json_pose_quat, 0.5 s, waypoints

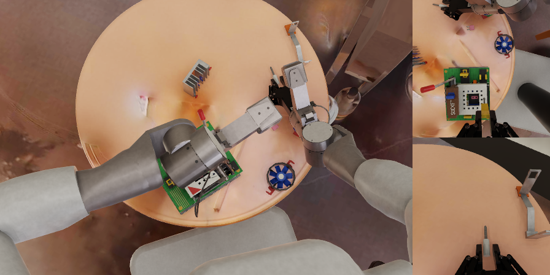R 485 -277 14, 80 2 -60, 2 -100 0, 16. L 294 -57 270, 7 -25 -97, -96 -28 0, 12. Camera 113 32 1304, 22 -7 -97, -30 -95 0
{"right": {"position": [0.485, -0.277, 0.014], "rotation": [0.005, -0.893, -0.010, -0.449], "gripper": 0.016}, "left": {"position": [0.294, -0.057, 0.270], "rotation": [0.078, 0.793, -0.595, 0.106], "gripper": 0.012}}

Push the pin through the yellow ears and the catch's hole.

{"right": {"position": [0.485, -0.277, 0.013], "gripper": 0.000}, "left": {"position": [0.295, -0.057, 0.270], "gripper": 0.000}}
